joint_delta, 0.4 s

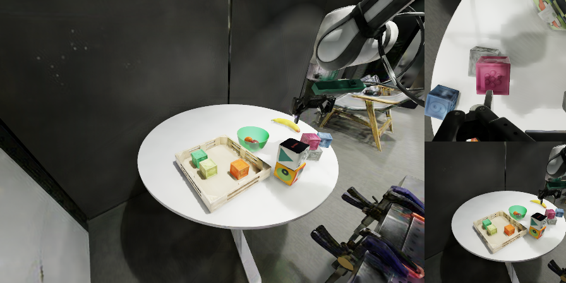R joints -2 14 -12 -130 1 143 24, 517 -134 177, -2 -3 -100, 60 80 -3, 80. Camera 277 484 476, 69 -45 -57, -57 -82 -4

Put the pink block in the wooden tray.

R466499494466533538453501
